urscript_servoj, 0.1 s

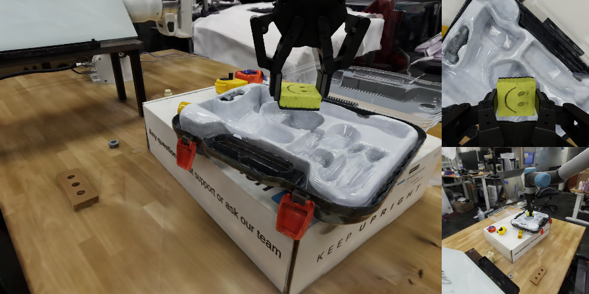R joints -215 -70 99 -119 -90 -72, 555 -229 204, 0 0 -100, 59 -81 0, 46. Camera 208 -388 331, 66 56 -51, 64 -77 -1
servoj([-3.7586, -1.2266, 1.7298, -2.0701, -1.5681, -1.2489])
rq_move(118)

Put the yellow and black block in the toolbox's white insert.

servoj([-3.7608, -1.2146, 1.7406, -2.0935, -1.5684, -1.2513])
rq_move(238)
